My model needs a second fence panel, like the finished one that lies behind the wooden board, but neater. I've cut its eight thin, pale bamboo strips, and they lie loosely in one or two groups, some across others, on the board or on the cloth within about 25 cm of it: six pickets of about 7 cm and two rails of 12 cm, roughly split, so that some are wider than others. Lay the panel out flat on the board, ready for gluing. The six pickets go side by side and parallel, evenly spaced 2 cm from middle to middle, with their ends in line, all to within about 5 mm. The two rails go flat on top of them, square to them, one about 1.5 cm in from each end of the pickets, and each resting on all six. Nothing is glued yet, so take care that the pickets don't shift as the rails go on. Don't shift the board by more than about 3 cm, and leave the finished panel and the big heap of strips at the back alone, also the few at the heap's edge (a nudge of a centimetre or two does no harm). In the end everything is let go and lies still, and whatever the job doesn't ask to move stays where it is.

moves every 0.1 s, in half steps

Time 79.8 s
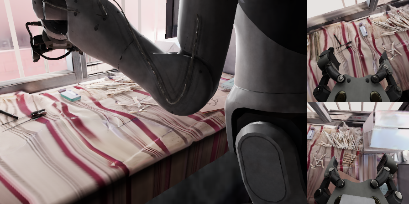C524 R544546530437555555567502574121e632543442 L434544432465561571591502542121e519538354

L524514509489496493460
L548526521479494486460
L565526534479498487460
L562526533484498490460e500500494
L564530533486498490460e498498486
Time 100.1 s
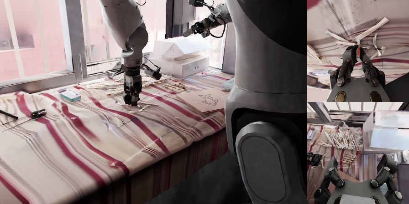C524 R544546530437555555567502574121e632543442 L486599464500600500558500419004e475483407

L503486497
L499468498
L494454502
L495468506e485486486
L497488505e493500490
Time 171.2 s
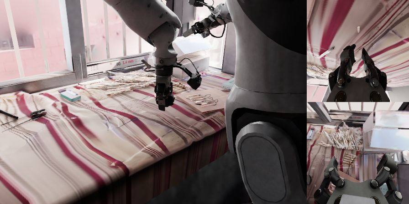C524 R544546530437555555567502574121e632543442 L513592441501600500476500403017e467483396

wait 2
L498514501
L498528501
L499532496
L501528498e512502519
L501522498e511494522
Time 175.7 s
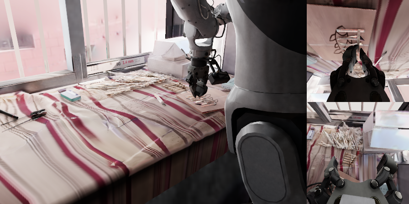C524 R544546530437555555567502574121e632543442 L545592468500600500410500456004e507472430

L502510501500506500497e497520497
L502512499e490524495
L504514499
L504510499
L502510499
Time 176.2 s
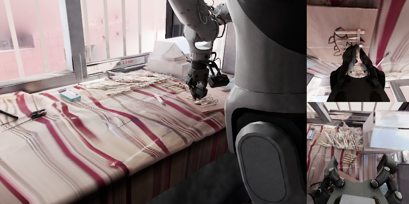C524 R544546530437555555567502574121e632543442 L545595468500600500410500457004e506475430

L502510499
L500508500e494516495
Le493512496
hold
hold
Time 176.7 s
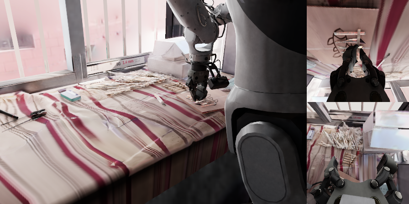C524 R544546530437555555567502574121e632543442 L545596468500600500410500457004e506477430

hold
hold
L502500499500500500514
L502500499500500500507
hold
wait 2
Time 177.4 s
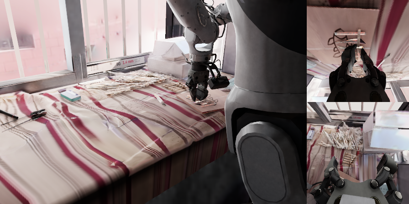C524 R544546530437555555567502574121e632543442 L545596468500600500410500457011e506476430

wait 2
L500488500
L500476500
L471466509500502500507
L446466516500504500507
L451476517501504504505
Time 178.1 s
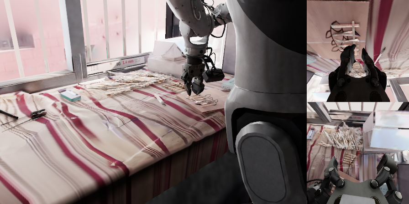C524 R544546530437555555567502574121e632543442 L540590470501600499409500459017e502472429

L448490514
L440498514500504500500e471498488
L419500521e466500485
L446502515500500500500
L452502513500504500500
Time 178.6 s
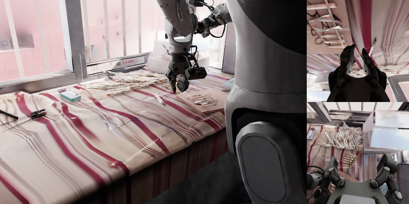C524 R544546530437555555567502574121e632543442 L527589473501600499408501462017e497470427

L448500514
L440498514501502504500
L461498510e483508491
L469500507e483512491
L477504507499502498500
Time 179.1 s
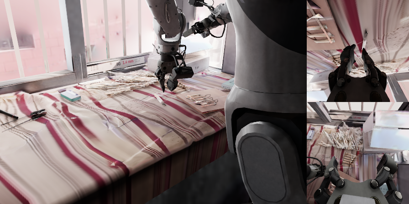C524 R544546530437555555567502574121e632543442 L517589476500600500407500464017e494471425

L477504507
L478502505
L482502501500502500500
L488502502
L488504502
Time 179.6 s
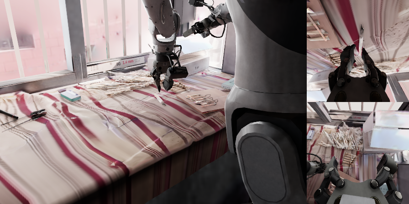C524 R544546530437555555567502574121e632543442 L513590477500600500406500465017e494471425

L490508501500502500500e493514496
L487510500500504500500e492516494
L492510500
L496504501
hold
